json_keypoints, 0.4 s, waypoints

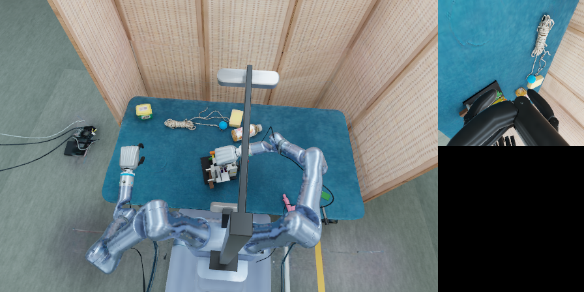R 359 33 155, -25 -6 -97, -27 96 1, 16, tips -29 100 107, -50 113 131, -52 87 95, -55 85 65, -70 83 53. L 352 422 218, 54 -47 -70, 81 8 57, 40, tips 23 97 120, 45 125 140, 38 76 82, 48 74 63, 62 70 51. Camera -155 32 1297, 47 2 -88, 8 -100 2
{"right": {"points": [389.3, 40.4, 270.5, 363.7, 16.0, 154.4, 354.1, 50.9, 154.8], "thumb": [-28.9, 99.9, 107.3], "index": [-50.1, 113.1, 131.1], "middle": [-52.5, 86.9, 95.1], "ring": [-55.1, 84.7, 64.8], "little": [-70.4, 82.8, 53.1]}, "left": {"points": [287.2, 477.5, 302.3, 376.3, 423.9, 235.3, 327.5, 419.3, 200.9], "thumb": [23.2, 97.0, 120.2], "index": [44.8, 125.3, 139.5], "middle": [38.2, 76.0, 82.4], "ring": [48.3, 74.5, 63.3], "little": [62.4, 70.0, 51.2]}}

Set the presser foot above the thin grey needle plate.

{"right": {"points": [389.1, 42.9, 260.4, 361.7, 23.9, 144.7, 356.2, 43.1, 144.6]}, "left": {"points": [286.8, 477.4, 302.9, 377.4, 424.0, 237.0, 325.6, 419.0, 200.4], "thumb": [22.9, 97.5, 119.3], "index": [44.8, 125.0, 139.5], "little": [62.3, 70.0, 51.1]}}
